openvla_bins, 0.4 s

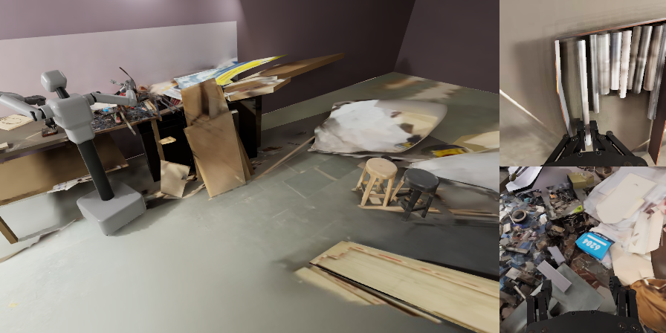R -1462 -742 2726, -82 40 41, 14 -56 82, 72. L -1852 -357 2402, 0 82 57, -84 30 -45, 7. Camera 1097, 0 -82 -57

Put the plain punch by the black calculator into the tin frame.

128 128 128 128 128 128 255 129 131 129 128 128 128 0
